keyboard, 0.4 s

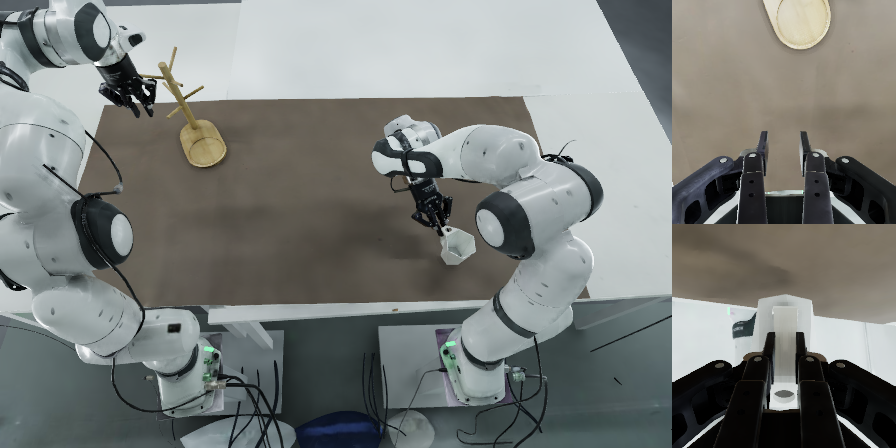R 314 1023 495, 43 56 -71, 87 -4 50, 17. L -493 768 710, 4 100 -6, 100 -3 7, 30. Camera 1118, 0 89 45, 100 0 0

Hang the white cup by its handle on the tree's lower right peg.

R> a43 r17 w28 i5 e10 l1 x17 L> d35 f16 s1 k2 q1 l6 x1
